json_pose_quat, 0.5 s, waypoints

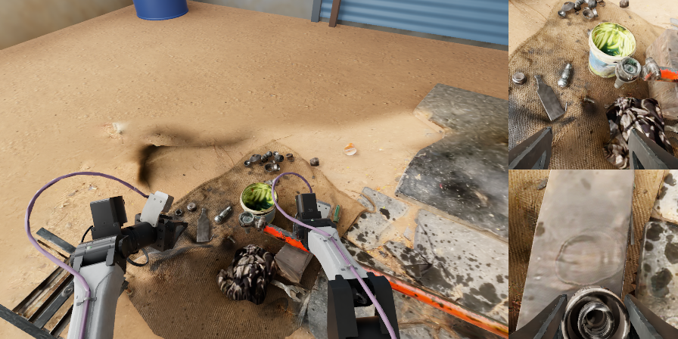R 404 -198 156, 49 -22 -84, -39 -92 1, 38. L 322 195 325, 69 -43 -59, -42 -89 16, 50. Camera -44 -39 925, 69 4 -73, 4 -100 -2
{"right": {"position": [0.404, -0.198, 0.156], "rotation": [0.062, 0.941, -0.191, 0.272], "gripper": 0.038}, "left": {"position": [0.322, 0.195, 0.325], "rotation": [0.167, 0.876, -0.161, 0.423], "gripper": 0.050}}

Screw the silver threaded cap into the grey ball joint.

{"right": {"position": [0.397, -0.186, 0.203], "rotation": [-0.031, 0.953, -0.176, 0.246], "gripper": 0.000}, "left": {"position": [0.328, 0.187, 0.322], "rotation": [0.190, 0.853, -0.184, 0.449]}}
